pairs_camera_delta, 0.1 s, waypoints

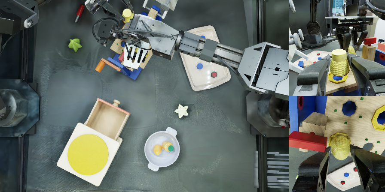R -12 -144 753, 0 6 100, 29 -96 6, 33. L -55 -255 728, 67 71 -22, -73 68 -5, 27. Camera 856, 0 -6 -100

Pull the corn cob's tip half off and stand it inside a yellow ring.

R: position x=+0 y=+0 z=-1 rotation rx=-0.3 ry=-0.9 rz=-0.2 grip=-33 | L: position x=-1 y=-3 z=-8 rotation rx=+0.3 ry=+1.1 rz=-0.8 grip=-27
